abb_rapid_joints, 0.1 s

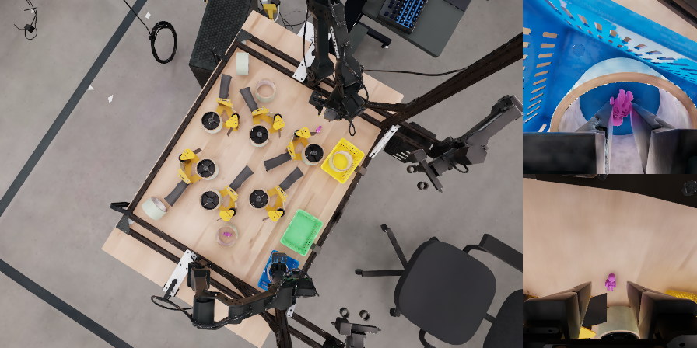R joints 56 58 29 -48 14 48, -120 -326 55, -4 33 -94, -99 -11 0, 41. L joints -61 106 63 -47 0 0, -272 312 17, 1 0 -100, -49 87 0, 12. Camera -53 80 1090, 4 -7 -100, -86 -51 0
T_ROB_R: MoveAbsJ [55.6,57.9,29.1,-48.1,13.7,47.8], vmax, fine, tool0;
T_ROB_R: g_MoveTo 41.2;
T_ROB_L: MoveAbsJ [-60.9,105.6,62.9,-47.1,0.1,-0.4], vmax, fine, tool0;
T_ROB_L: g_MoveTo 11.6;

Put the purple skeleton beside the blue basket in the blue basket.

T_ROB_R: MoveAbsJ [54.3,59.1,28.7,-46.3,13.5,47.0], vmax, fine, tool0;
T_ROB_R: g_MoveTo 41.3;
T_ROB_L: g_MoveTo 24.7;
